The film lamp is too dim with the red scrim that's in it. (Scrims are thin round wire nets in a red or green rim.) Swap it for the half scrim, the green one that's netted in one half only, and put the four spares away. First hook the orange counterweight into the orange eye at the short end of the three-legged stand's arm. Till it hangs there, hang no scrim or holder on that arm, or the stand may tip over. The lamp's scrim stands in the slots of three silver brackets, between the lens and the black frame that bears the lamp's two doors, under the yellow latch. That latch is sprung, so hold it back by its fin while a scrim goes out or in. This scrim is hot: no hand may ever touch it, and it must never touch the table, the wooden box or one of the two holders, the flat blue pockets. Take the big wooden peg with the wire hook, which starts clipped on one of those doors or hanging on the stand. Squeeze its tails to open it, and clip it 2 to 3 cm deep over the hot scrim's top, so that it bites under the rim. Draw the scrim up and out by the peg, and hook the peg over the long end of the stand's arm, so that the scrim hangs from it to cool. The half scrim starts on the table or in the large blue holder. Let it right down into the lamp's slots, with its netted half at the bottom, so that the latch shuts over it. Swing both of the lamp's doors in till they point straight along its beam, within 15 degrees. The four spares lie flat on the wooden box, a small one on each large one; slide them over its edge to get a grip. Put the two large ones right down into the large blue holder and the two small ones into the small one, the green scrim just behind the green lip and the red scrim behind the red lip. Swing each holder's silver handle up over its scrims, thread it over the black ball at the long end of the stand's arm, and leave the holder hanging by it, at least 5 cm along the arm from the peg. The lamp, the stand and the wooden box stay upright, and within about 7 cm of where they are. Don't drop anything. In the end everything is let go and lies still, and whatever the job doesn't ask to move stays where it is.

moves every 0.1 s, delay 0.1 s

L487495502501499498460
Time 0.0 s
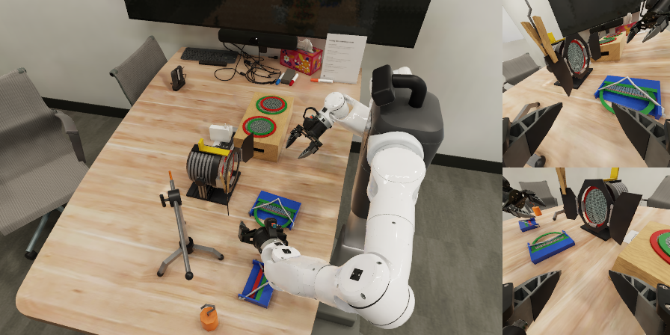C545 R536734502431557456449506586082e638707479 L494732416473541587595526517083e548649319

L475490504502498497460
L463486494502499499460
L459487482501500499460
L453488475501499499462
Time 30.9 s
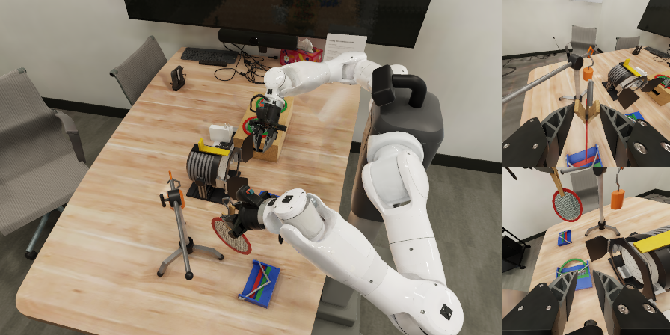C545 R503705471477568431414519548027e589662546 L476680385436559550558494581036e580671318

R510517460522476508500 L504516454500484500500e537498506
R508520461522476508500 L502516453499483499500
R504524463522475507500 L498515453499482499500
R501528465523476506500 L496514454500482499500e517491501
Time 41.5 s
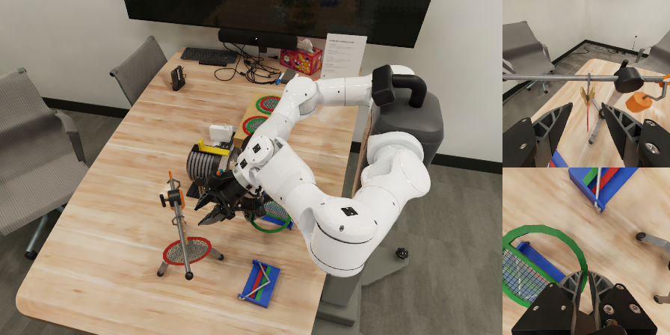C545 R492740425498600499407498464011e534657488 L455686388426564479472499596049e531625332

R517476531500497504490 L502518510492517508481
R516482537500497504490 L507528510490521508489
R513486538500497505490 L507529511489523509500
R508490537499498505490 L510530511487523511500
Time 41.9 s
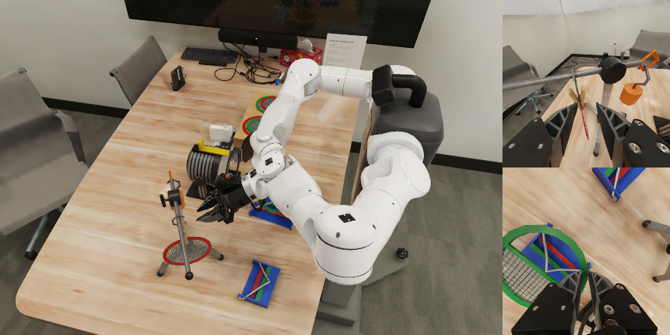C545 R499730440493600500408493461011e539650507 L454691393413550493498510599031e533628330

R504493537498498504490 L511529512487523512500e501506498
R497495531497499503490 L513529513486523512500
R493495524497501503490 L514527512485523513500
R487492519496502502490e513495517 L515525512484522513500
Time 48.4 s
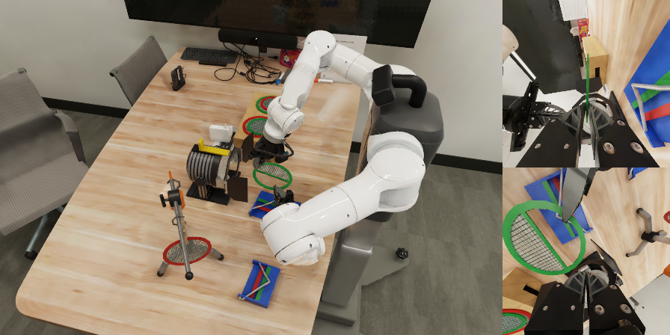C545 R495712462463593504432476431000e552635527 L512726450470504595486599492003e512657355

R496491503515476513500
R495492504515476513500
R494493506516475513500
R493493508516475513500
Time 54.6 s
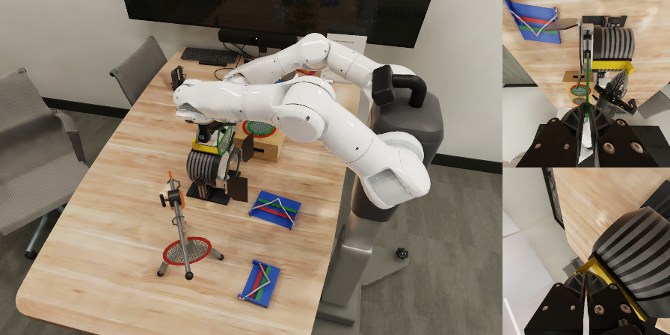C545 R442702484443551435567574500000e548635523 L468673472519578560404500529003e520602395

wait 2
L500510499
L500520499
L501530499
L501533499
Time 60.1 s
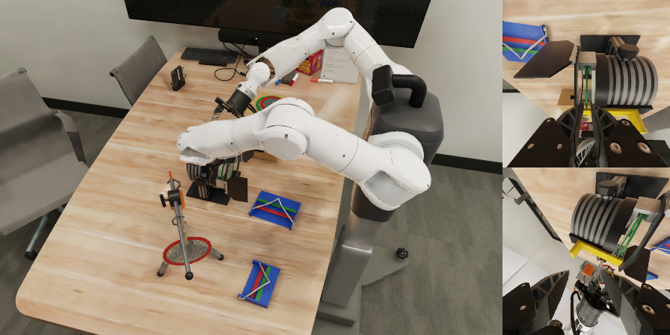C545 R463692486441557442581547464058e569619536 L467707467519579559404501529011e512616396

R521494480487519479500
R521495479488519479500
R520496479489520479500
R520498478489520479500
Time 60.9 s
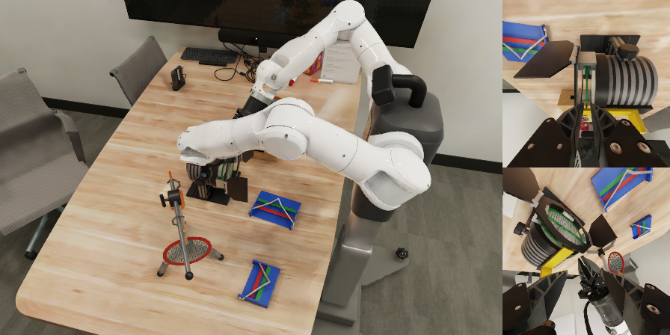C545 R478691471450575457545480413061e574615536 L467707467519579559404501529011e512616396

R521510469492521478500
R520511468492521479500
R519514467493522480500
R519516466493522479500
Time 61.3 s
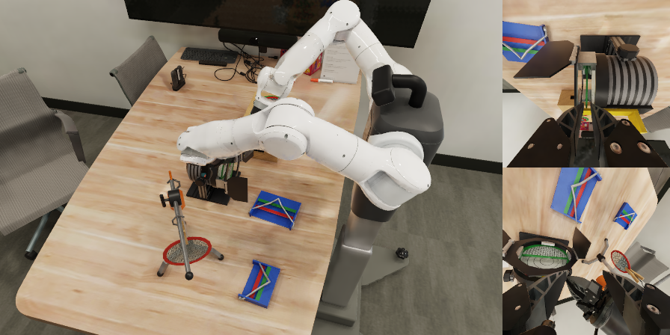C545 R485695459462584461504460409061e567613532 L467707467519579559404501529011e512616396

R520519463493522479500e474506481
R517520463494524480500e472512481
R518523457494524480500
R517524455494524481500
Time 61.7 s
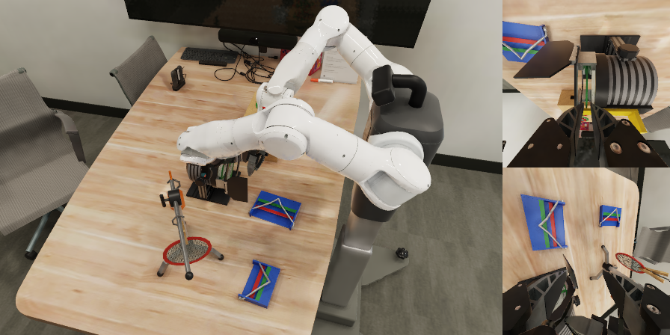C545 R493703443475590464459456420061e556615523 L467707467519579559404501529011e512616396

R517527452493524481500
R516529450493525482500e470536475
R515531447494526483500e472545473
R515532444493526484500
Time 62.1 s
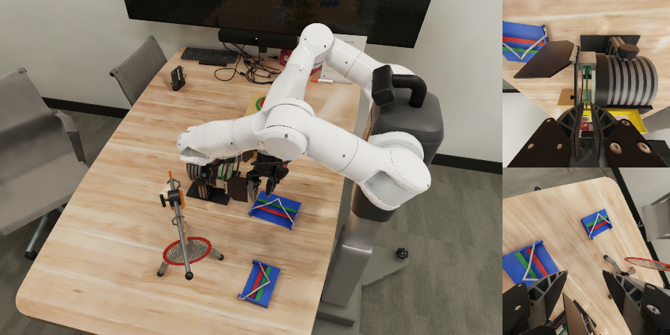C545 R499715423486591462422466448061e543626511 L467707467519579559404501529011e512616396

R513532443493525486500
R511533444494525487500
R509531444494526488500
R508530446494527488500e499563461
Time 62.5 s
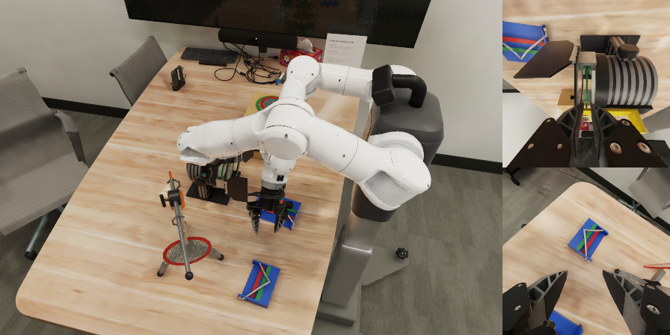C545 R503728400488590458403480486061e536647497 L467707467519579559404501529011e512616396

R507526451495526489500
R506523455496525490500
R504517463497523492500
R504514470497521492500
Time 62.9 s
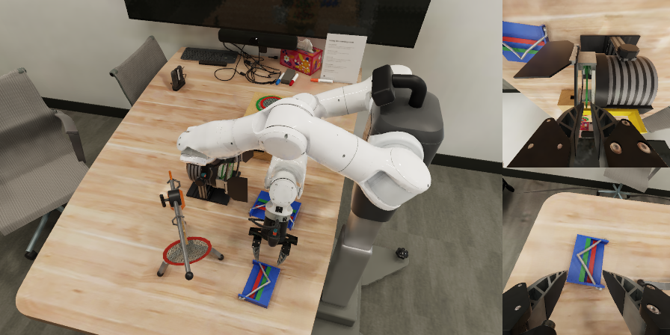C545 R505738380484589458403494525061e538670482 L467707467519579559404501529011e512616396

R501507484498511496500
R501503496
hold
hold
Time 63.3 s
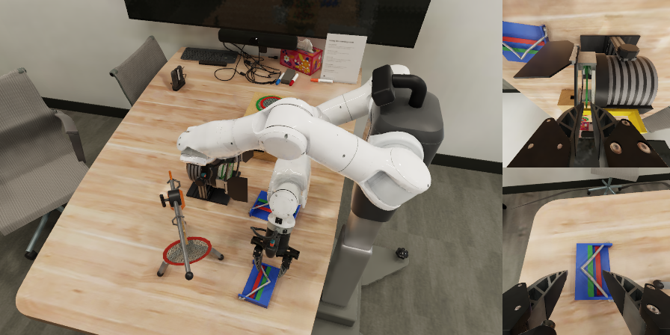C545 R505741374483589458408500538061e541677474 L467707467519579559404501529011e512616396

hold
R500510497
R499521494
R500525491
R498524491e499493483
R498520492e498491484
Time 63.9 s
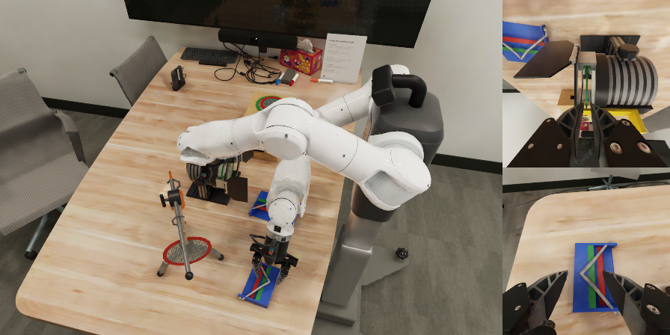C545 R505748371482589457408500538061e541677471 L467707467519579559404501529011e512616396

R495517495
R498509497
R500503499
hold
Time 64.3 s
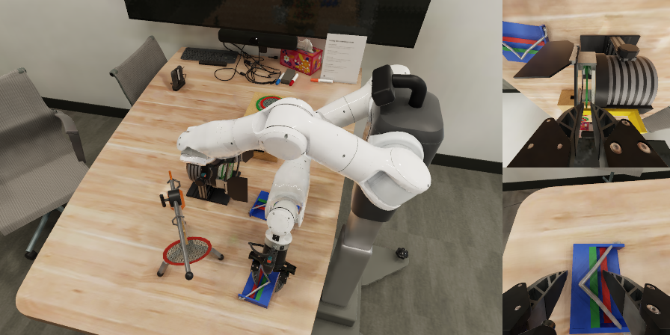C545 R503754369482589458408500538061e541675466 L467707467519579559404501529011e512616396

hold
hold
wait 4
R500500500501500500460
R500500500501500500460
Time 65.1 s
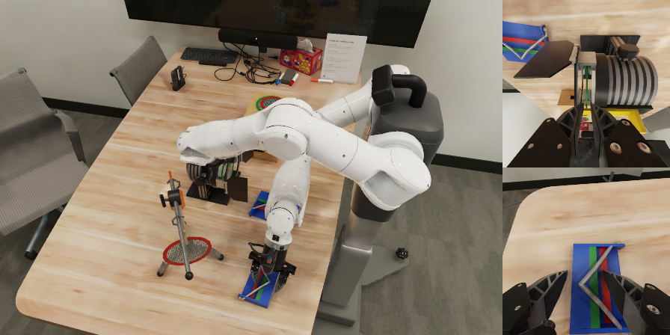C545 R503754369482589458408500538054e541675466 L467707467519579559404501529011e512616396

R500500501500500500473
R500500501500500500478
R500500501500500500478
R500500501500500500478
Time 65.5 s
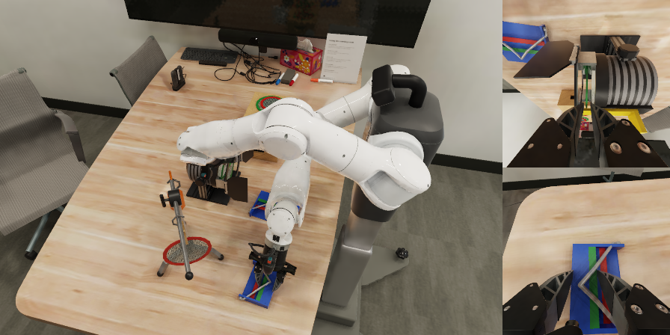C545 R504754369482589458407500538042e541675466 L467707467519579559404501529011e512616396

R500486501500499500490
R500472502500498501490
R499473508498487505490
R501484516498476508490
R498492525500472510490
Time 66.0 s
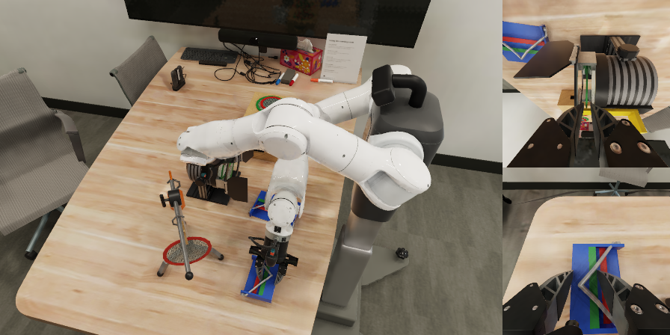C545 R504746371485588454403497525042e538669472 L467707467519579559404501529011e512616396

R501492524499471510490
R501493526499471510490
R502493526499471510490
R502493526500471510490
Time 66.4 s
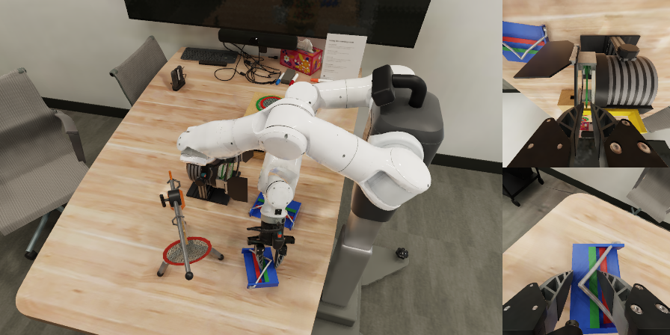C545 R505743381494585448403482482042e534656482 L467707467519579559404501529011e512616396

R502493526500471510490
R502493526500471510490e501488518
R502494527500472511490e502491519
R504492525499472510490
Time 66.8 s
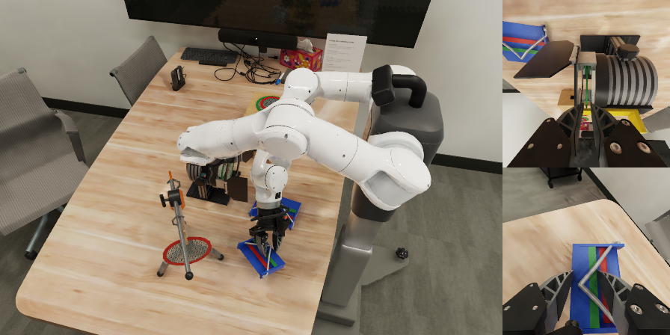C545 R506740392505585447424469443042e533648488 L467707467519579559404501529011e512616396

R505493527500472510490
R503493528501472512490
R504493528502472512490
R504492527501472512490e504491515
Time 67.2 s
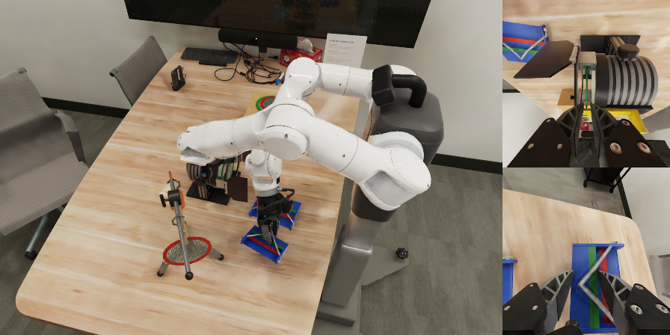C545 R508737404513586451460459418042e534642494 L467707467519579559404501529011e512616396

R504493529501472512490e505494518
R505493528502473511490
R505492528503473512490
R504492530503473513490
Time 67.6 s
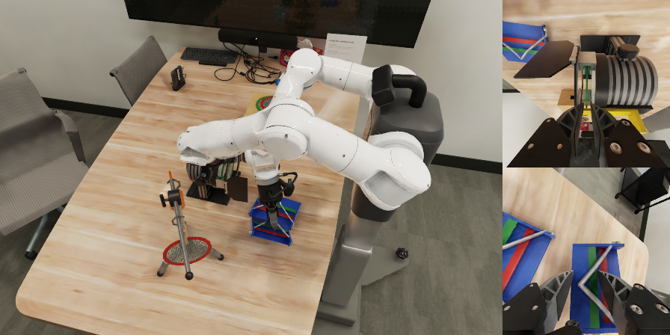C545 R510735416516590460505459409042e536637501 L467707467519579559404501529011e512616396

R505492531503472512490e508494521
R505492531504472512490e509496521 L502494490502494494525
R505492530504473512490 L504489480504487487525
R505492531506473511490 L507486472505482482514
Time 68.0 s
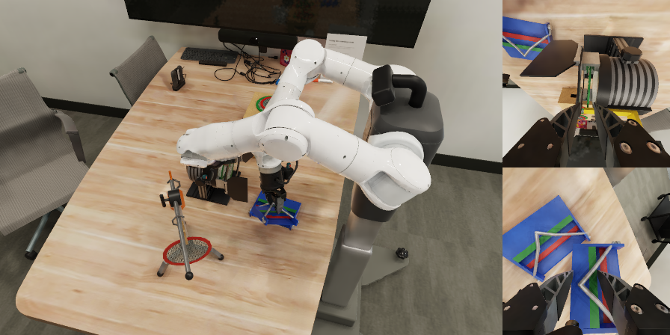C545 R512732430512595472549470418042e540634509 L467706464520576561403506523027e512615393

R503492532506473510490 L511486469506479479500
R500491532507472509490 L516490469507478477500
R499492533508472508490e508478506 L520494471508478476500
R497492533509472506490e506469497 L524500476508478476500
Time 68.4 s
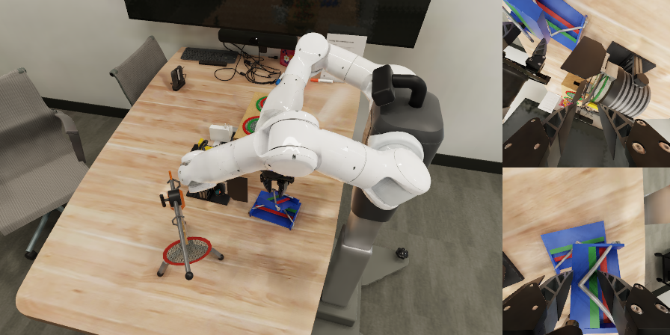C545 R512729444507599486582487444042e544631515 L472701452521564574407536496034e514612377

R495493536510472505490 L527503479509478475500
R492493533511472502490 L532508484509478474500
R490493531512472499490e500460465 L533512487509478474500
R485493529512474496490e497466458 L536515492510479474500
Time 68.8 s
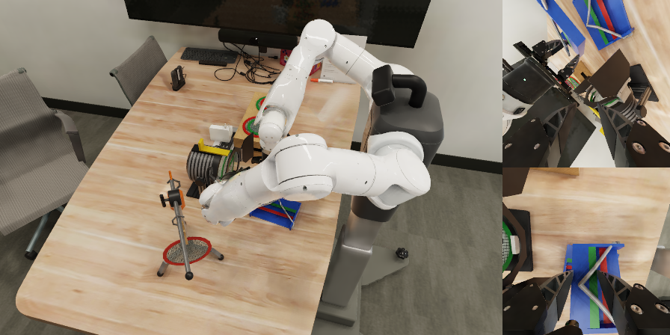C545 R511727457505600502598495483042e545618510 L483703444514547587431568475034e516614361

R483492530513475495490 L536518496510479474500
R482493524511477494490 L536520500510480474500
R483494520510479492490 L534521503510480474500
R484495516509482492490 L530520505509480474500
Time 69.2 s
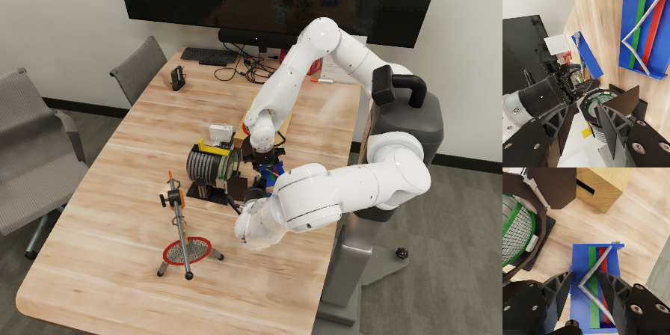C545 R505724468511597521597485520042e543610495 L497710443500531595471591471034e518622350

R485496513508484492490 L527518508509481475500
R492498507505491495490 L520514510508482478500
R496500503 L515511510507483479500e502530489
R500500501 L509505509507485482500e503525491
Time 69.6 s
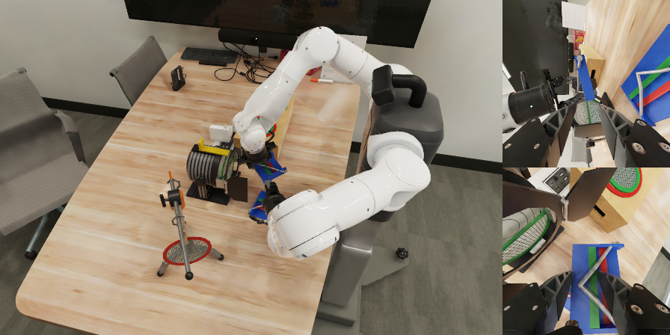C545 R501723472515594532590474535042e541612487 L506718446481523595512597479034e517635345

L504502508506486484500
L501500506503492491500
L502498503
hold
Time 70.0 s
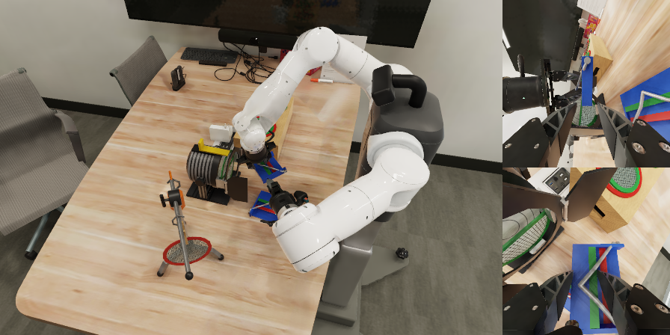C545 R501723472515594532590474535042e541612487 L507719448471522593532594488034e518642343

hold
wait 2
L496503510
L493505521
L492506526501500501500
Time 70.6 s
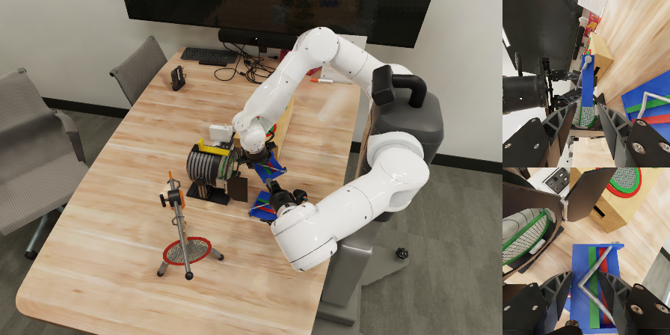C545 R501723472515594532590474535042e541612487 L506720451470522593533594488034e517643345

L492506526
L492506526
L492505526
L493505524
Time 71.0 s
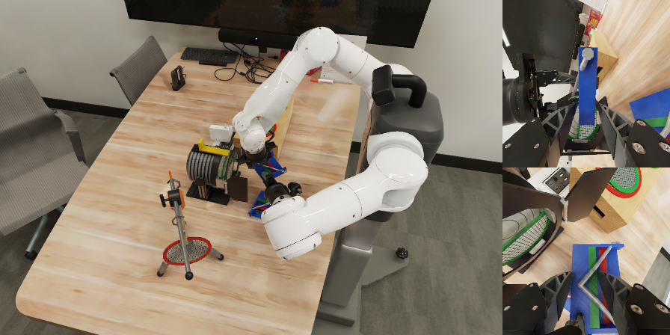C545 R501723472515594532590474535042e541612487 L503722460469521593532594489034e512647353

L493505523
L493505521
L493504520
L495503515
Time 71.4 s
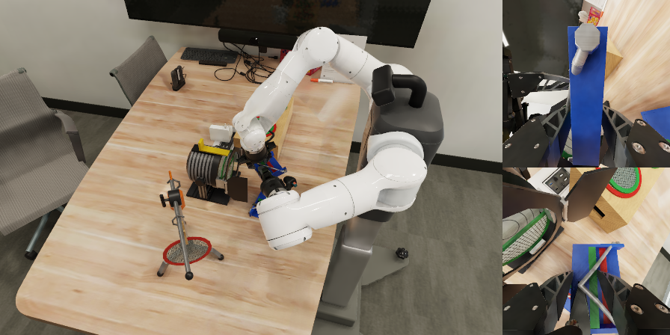C545 R501723472515594532590474535042e541612487 L500724470470521593532594489034e509651361

L496502511
L498502506500500501465
L499500503500500501465
L500500501500500500479
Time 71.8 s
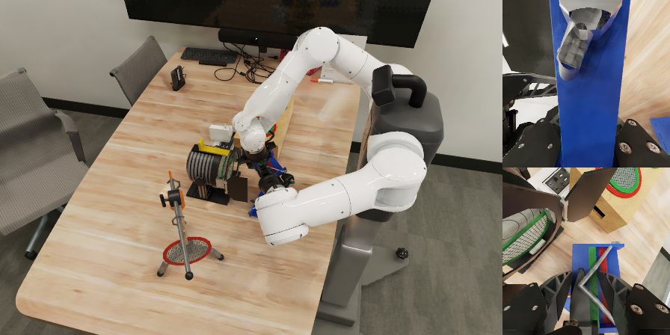C545 R501723472515594532590474535042e541612487 L499725474470521593532594489020e508652364

L500500501500500500480
L500500501500500500480
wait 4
R500500500500500500516
R500500499500500500516
R500500499500500500512
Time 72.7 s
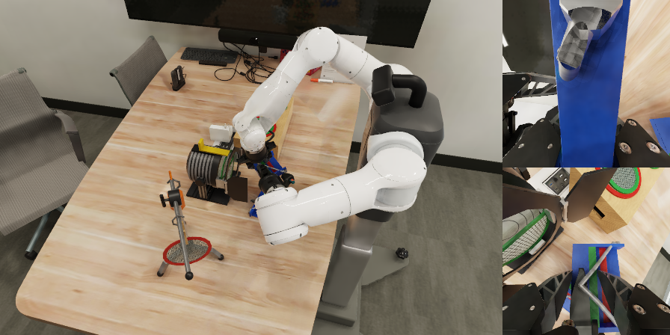C545 R501723473515593532590474535050e541612487 L499725474470521593532594489020e508652364

hold
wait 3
R497485495
R495469490
R492460497498506503460
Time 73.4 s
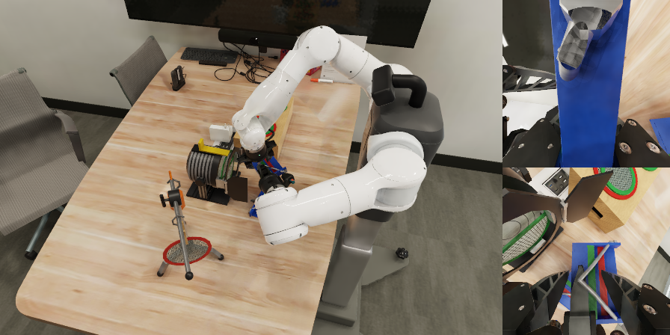C545 R501719471516593532590473534056e542610487 L499725474470521593532594489020e508653364

R492460507497512504460
R496465529497522505460
R499472544498530507477
R504481553499533507494e522483530
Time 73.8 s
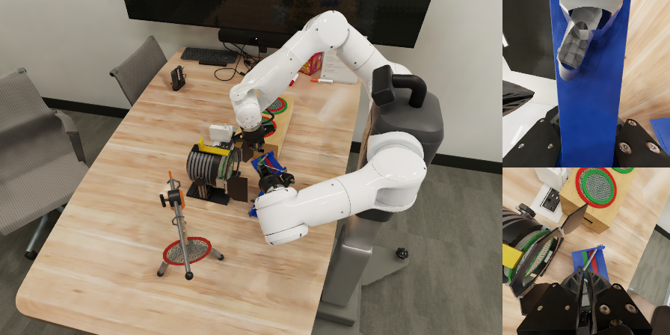C545 R499703478516595525597480511003e548602493 L499725474470521593532594489020e508653364

R506487551500533507500e522486528
R507492552501533506500
R507496549500532507500
R508500547499532507500
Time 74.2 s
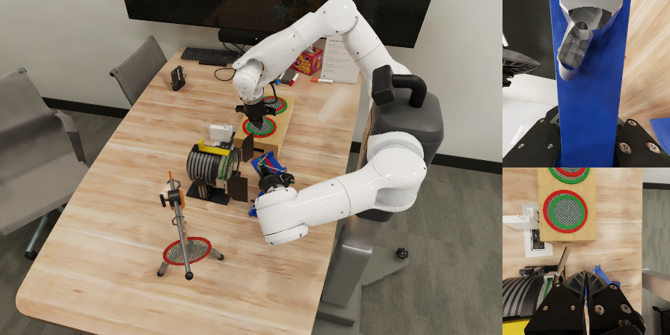C545 R501698499516597517592491463000e557598507 L499725474470521593532594489020e508653364

R508501546498533507500
R507504544498533508500
R506505543498532508500e522501523
R506507542496531508500e522502520
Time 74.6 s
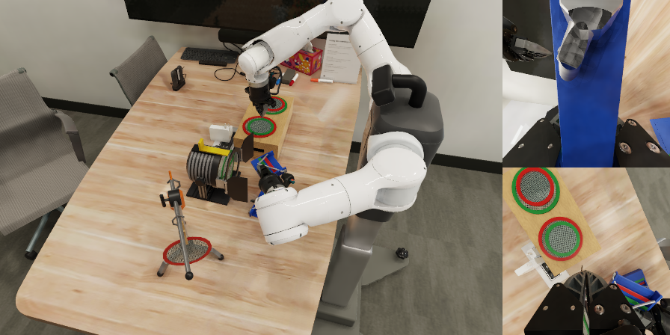C545 R503699518510599507564499423000e567600521 L499725474470521593532594489020e508653364

R505507544497532509500
R505510543496533509500
R504511539495532508500e521509519
R504511539494532508500e515503510
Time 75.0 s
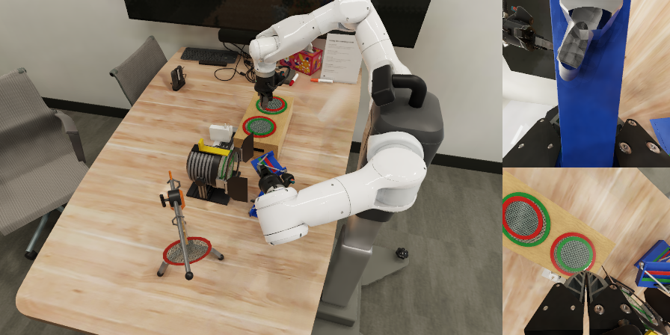C545 R505702536499600499520499402000e577604532 L499725474470521593532594489020e508653364

R503511542495532509500
R503513542494532508500
R502514540493532508500
R501515541493532508500e503507505
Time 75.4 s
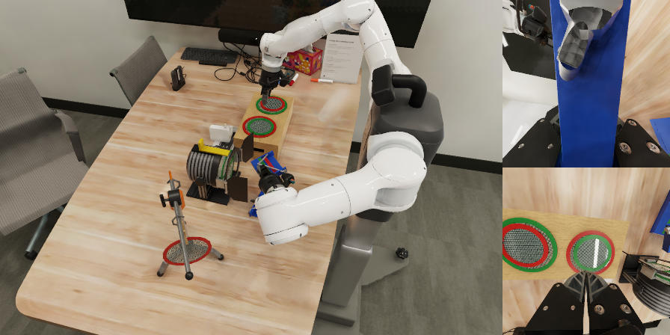C545 R505707552483598494473489404000e583606536 L499725474470521593532594489020e508653364

R502517540492532507500e500508505
R502518541493532505500
R501519540492532505500
R500520538491531505500
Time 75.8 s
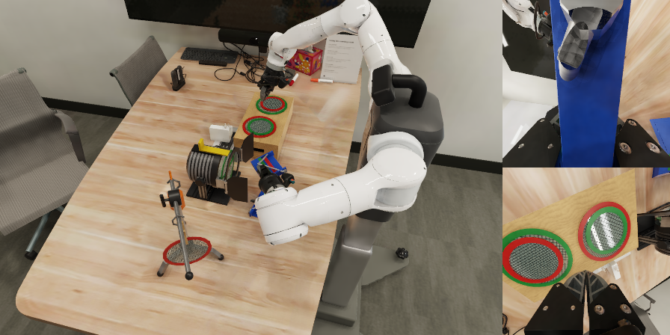C545 R505712566471595493438476425000e584610538 L499725474470521593532594489020e508653364

R500520538491531504500
R500520536491529502500
R499519533491527502500e495528509
R499518530492524501500e496528508
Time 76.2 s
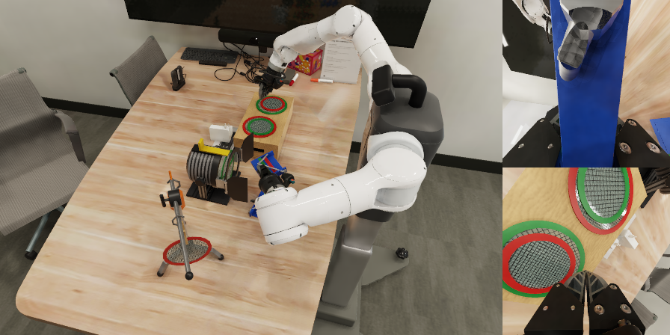C545 R504721583461592495413462469000e581619542 L499725474470521593532594489020e508653364

R498517527493522501500
R498510516497512500500
R502505506
hold
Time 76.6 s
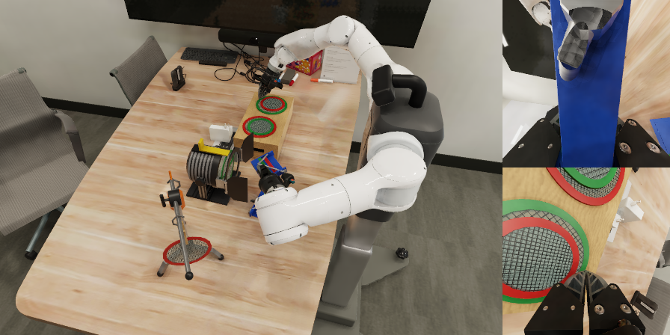C545 R503726591459591498409459494000e579628544 L499725474470521593532594489020e508653364

hold
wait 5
R499504500
R498508499
R499508499
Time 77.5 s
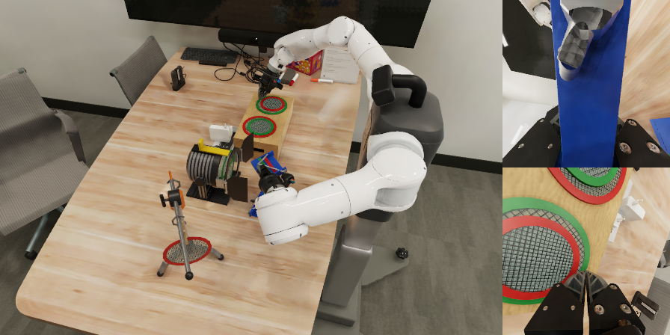C545 R503727591460591498409460494000e578628544 L499725474470521593532594489020e508653364

R499505500
R500504501
R501504500
R505504499
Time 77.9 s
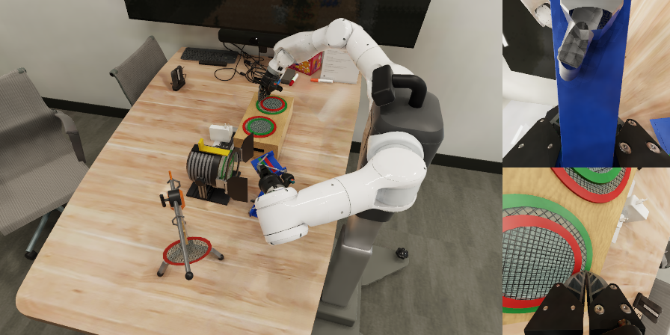C545 R503729591460591497409460494000e577630544 L499725474470521593532594489020e508653364

R509503498
R515502496
R518502495
R520502494e524496507
